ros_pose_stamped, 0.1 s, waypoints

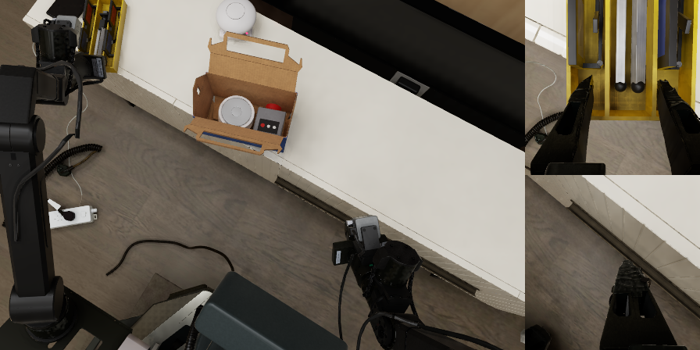R 403 -92 48, 54 50 -67, 64 -77 -6, 0. L 446 606 22, 55 28 -78, 45 -89 0, 47. Camera 277 43 869, 15 9 -98, 51 -86 0
right_pose: {position: {x: 0.4029, y: -0.0923, z: 0.0481}, orientation: {x: -0.865, y: -0.300, z: -0.370, w: 0.161}}
right_gripper: {position: 0.0000}
left_pose: {position: {x: 0.4459, y: 0.6063, z: 0.0224}, orientation: {x: -0.918, y: -0.219, z: -0.320, w: 0.077}}
left_gripper: {position: 0.0470}

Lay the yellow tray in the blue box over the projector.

right_pose: {position: {x: 0.4035, y: -0.0921, z: 0.0483}, orientation: {x: -0.866, y: -0.300, z: -0.367, w: 0.162}}
left_pose: {position: {x: 0.4476, y: 0.6042, z: 0.0197}, orientation: {x: -0.922, y: -0.214, z: -0.314, w: 0.076}}
left_gripper: {position: 0.0484}
